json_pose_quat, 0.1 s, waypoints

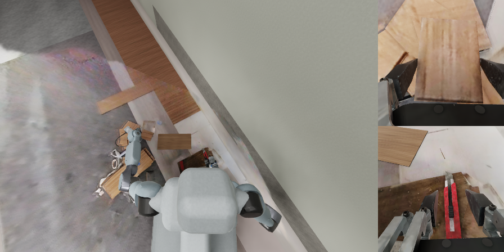R 291 -115 85, 68 23 -70, 32 -95 1, 41. L 495 566 82, 35 36 -86, 76 -65 3, 85. Camera 67 48 1481, 34 0 -94, 1 -100 0
{"right": {"position": [0.291, -0.115, 0.085], "rotation": [0.061, -0.908, -0.152, -0.385], "gripper": 0.041}, "left": {"position": [0.495, 0.566, 0.082], "rotation": [0.094, -0.875, -0.408, -0.242], "gripper": 0.085}}

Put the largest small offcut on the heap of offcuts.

{"right": {"position": [0.291, -0.116, 0.085], "rotation": [0.063, -0.909, -0.149, -0.384], "gripper": 0.042}, "left": {"position": [0.515, 0.616, 0.062], "rotation": [0.097, -0.893, -0.364, -0.246], "gripper": 0.071}}
